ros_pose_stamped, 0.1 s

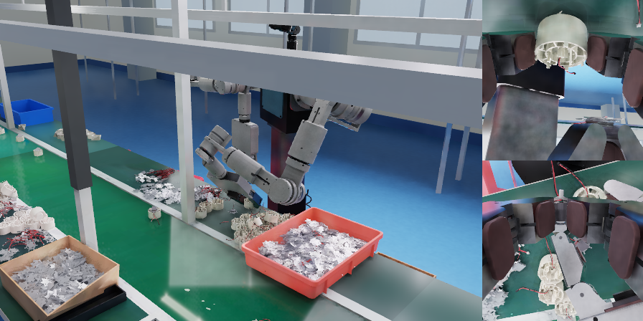R 203 -6 102, -1 1 -100, -17 99 1, 20. L 193 34 22, -58 -40 -71, 57 -82 -1, 48. Camera 857 1739 889, -32 -88 -34, -94 34 0
right_pose: {position: {x: 0.2031, y: -0.0058, z: 0.1024}, orientation: {x: 0.086, y: -0.996, z: -0.006, w: 0.002}}
right_gripper: {position: 0.0196}
left_pose: {position: {x: 0.1928, y: 0.0344, z: 0.0221}, orientation: {x: 0.881, y: 0.278, z: -0.366, w: 0.112}}
left_gripper: {position: 0.0485}

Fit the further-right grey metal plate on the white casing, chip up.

right_pose: {position: {x: 0.1996, y: 0.0130, z: 0.0922}, orientation: {x: 0.178, y: -0.984, z: -0.006, w: 0.002}}
left_pose: {position: {x: 0.1929, y: 0.0344, z: 0.0222}, orientation: {x: 0.881, y: 0.279, z: -0.366, w: 0.112}}
left_gripper: {position: 0.0479}
